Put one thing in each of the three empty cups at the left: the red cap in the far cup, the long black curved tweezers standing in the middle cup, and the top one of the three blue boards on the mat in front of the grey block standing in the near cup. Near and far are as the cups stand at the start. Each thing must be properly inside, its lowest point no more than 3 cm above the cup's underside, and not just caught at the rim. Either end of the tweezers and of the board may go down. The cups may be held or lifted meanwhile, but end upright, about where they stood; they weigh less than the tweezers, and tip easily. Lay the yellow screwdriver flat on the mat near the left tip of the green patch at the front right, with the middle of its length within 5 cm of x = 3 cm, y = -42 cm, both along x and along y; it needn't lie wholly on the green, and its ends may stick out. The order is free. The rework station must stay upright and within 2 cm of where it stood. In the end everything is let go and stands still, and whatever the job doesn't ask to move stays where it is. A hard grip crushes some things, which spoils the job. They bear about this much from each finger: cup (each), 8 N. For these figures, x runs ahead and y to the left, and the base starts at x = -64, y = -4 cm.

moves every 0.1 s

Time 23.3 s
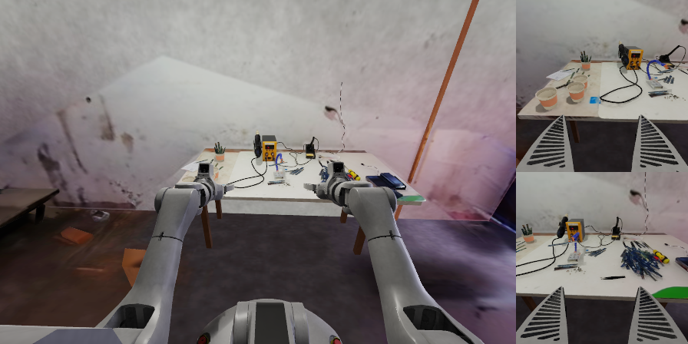C527 R564615439500543590600501499119e551594283 L457616441503543590600500496119e439594285 E500527

R511501495498500500500 L516502490499505501500 E498499
R521503491496500500500 L532505480498511502495
R533504486494500500492 L544510471497515503488
R537504484494499501492 L548512466496517503491
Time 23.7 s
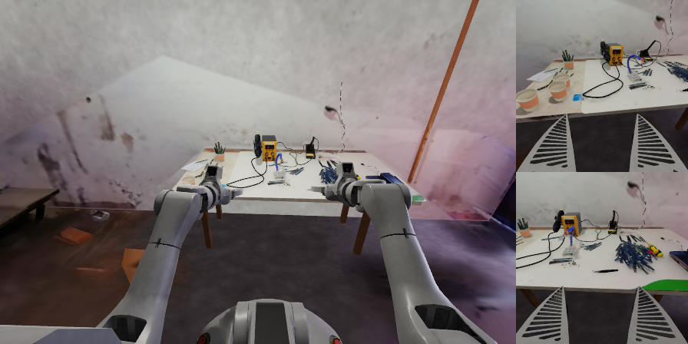C527 R573617434500549587600502499112e557594283 L471617433517546587598502480108e436595282 E500527

R544504482493500501490 L552512464496518503491
R546504481492500500494 L551512464496518503494
R547503481492499500491 L552512464496518503490
R548503481492500500494 L551511464496518504493
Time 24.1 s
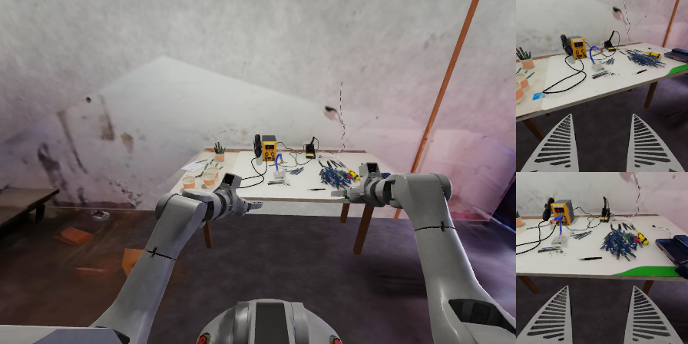C527 R590619426498558581600503500099e570592286 L494621418537551578589505455094e430595280 E500527

R549504481492500500491 L551510464496518504489
R547505481492500500494 L551509466496518503493
R550505480492500500491 L551507467497518503490
R549505480491500500494 L551507467497518504494
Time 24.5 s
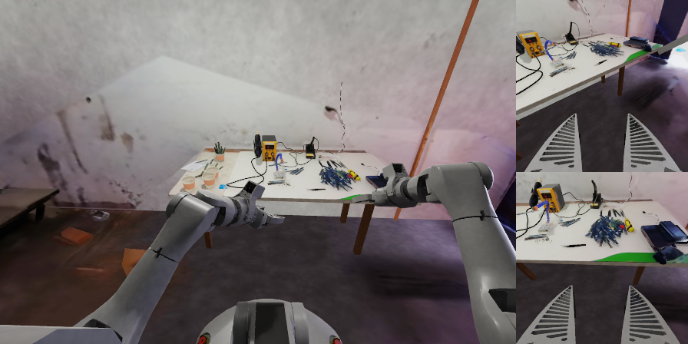C527 R608622418497567574600504501087e584588287 L516626403553557563574505433079e426592284 E500527

R551505480491500500491 L551507467497518504490
R550504480492500500494 L551506468497518503494
R549504479492500500491 L550507469497518503490
R549505479491500500494 L551505470497518503493
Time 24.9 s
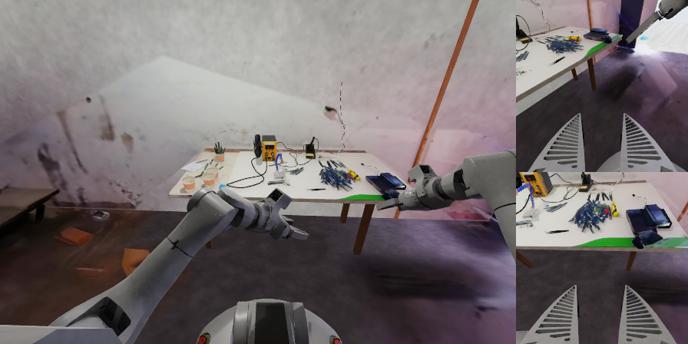C527 R624624410495575566600505501076e597581287 L535629389563562546556505417067e427588291 E500527

R547503482492500500492 L552504471497518503489
R546501484493500500495 L553503471497518503494
R539500486495500500494 L553502472498518502490
R534498488496501499500 L553501472498518502494
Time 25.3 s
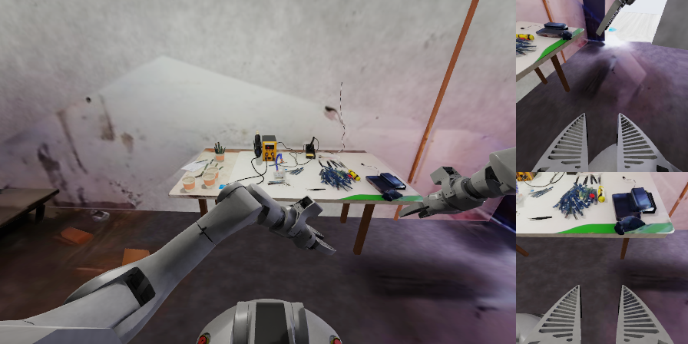C527 R642627402495582557600506500065e608571288 L559634373570568523529502404051e435580303 E500527

R518498494 L547501475498516502492
R507497499e508492499 L542499479498514501500
Re506495498 L525497489499508500500
R504499500 L509495499
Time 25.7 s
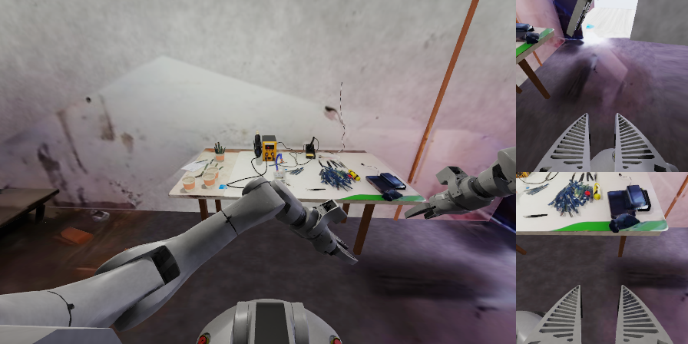C527 R645626401495583556600506500064e611569287 L571635365571569510514500401044e443574310 E500527

L502498501
hold
L501499499
L501499500
hold
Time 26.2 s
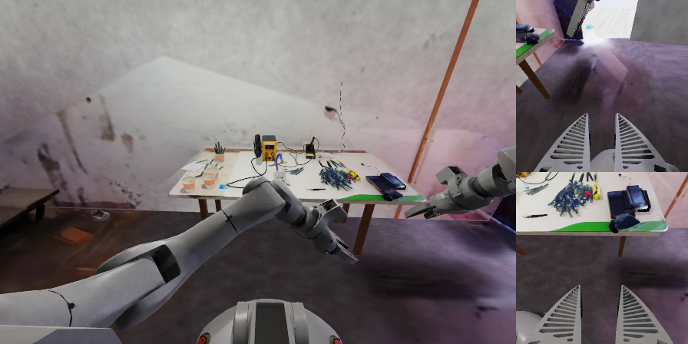C527 R645626401495582556600506500064e611569287 L572634366572569510514500401044e443574310 E500527

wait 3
B505500500
B510501500
B515501500
B518502500
B520502500
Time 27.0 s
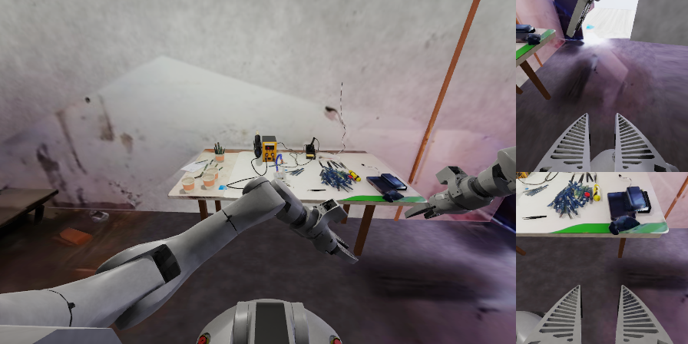C527 R645626402495582556600506500064e611568288 L572634366572569510514500401044e443574311 E500527

B521503500
B521503500
B522503500
B522503500
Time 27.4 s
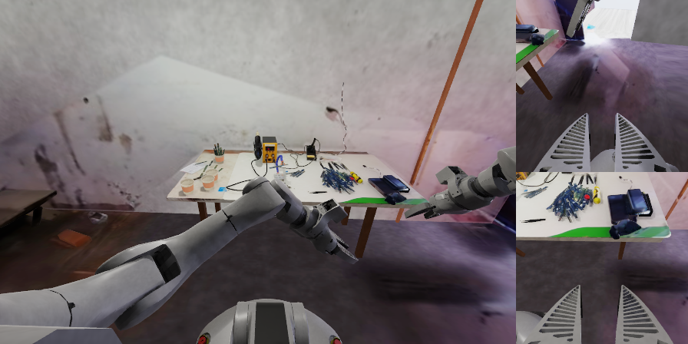C527 R644624407496582556600506500064e610566293 L571632371572569510514500401044e442571316 E500527

B522503500
B522503500
B522503500
B522503500
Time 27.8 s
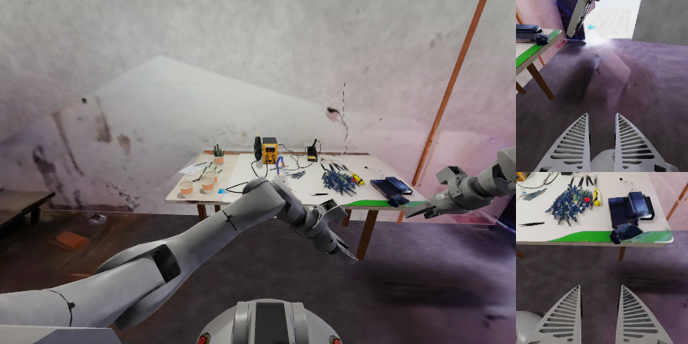C527 R645626404495582556600506500064e612568290 L572634368572569510515500401044e443573312 E500527

B522503500
B521503500
B521503500
B521503500
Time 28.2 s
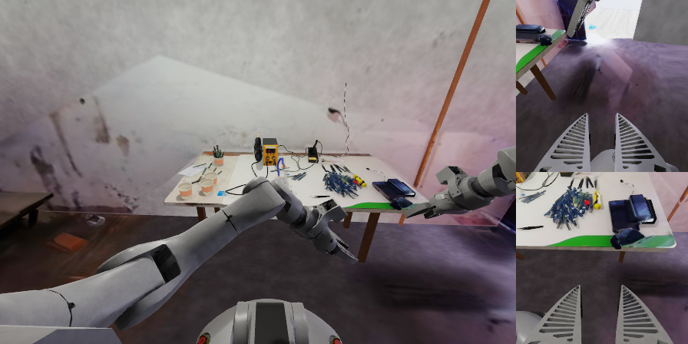C527 R646624403496582556600506499064e612566289 L573632367572569510514500401044e444571313 E500527

B521503500
B522503500
B522503500
B522503500
